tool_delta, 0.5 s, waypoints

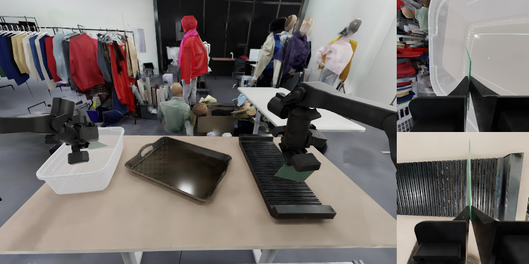R 310 350 447, 17 98 11, 2 11 -99, 1. L -452 390 598, -10 70 71, 25 71 -66, 0. Camera 495, 1 48 88, 100 -3 0

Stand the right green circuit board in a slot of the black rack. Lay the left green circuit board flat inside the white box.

R499501506500500500499 L500500500500500500499
